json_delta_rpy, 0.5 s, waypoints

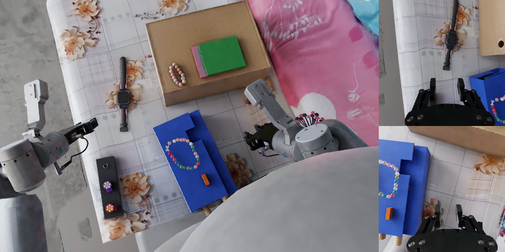R 284 -165 186, 44 16 -88, 26 -96 -4, 25. L 435 223 175, 45 -34 -83, -10 -94 32, 36. Camera 130 51 1026, 25 -8 -96, -31 -95 0

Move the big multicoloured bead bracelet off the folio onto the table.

{"right": {"position": {"x": 12.3, "y": 137.1, "z": -50.0}, "rotation": {"roll": -7.4, "pitch": 17.3, "yaw": -9.1}, "grip": 0.33}, "left": {"position": {"x": -210.5, "y": -35.1, "z": -10.2}, "rotation": {"roll": -11.1, "pitch": 25.7, "yaw": -5.2}}}
